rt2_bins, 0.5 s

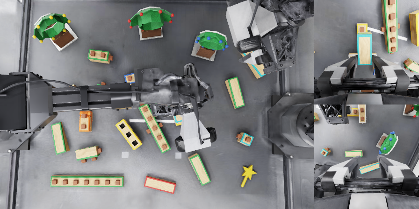R 166 -199 229, -8 24 -97, 96 28 -1, 40. L 51 -70 104, 0 1 -100, -28 96 1, 31. Camera -7 -11 712, 9 -1 -100, 2 -100 1

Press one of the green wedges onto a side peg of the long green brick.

0 129 100 89 128 128 128 73 136 128 109 128 128 127 255
